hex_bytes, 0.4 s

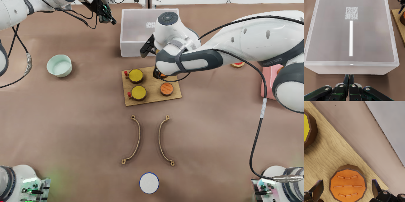R 53 838 498, 0 100 0, 51 0 86, 84. L -197 738 723, 49 87 1, 2 0 -100, 0. Camera 867, 0 93 37, 100 0 0

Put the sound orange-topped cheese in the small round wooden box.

7FD80280380080080039C800800800800800800FFF
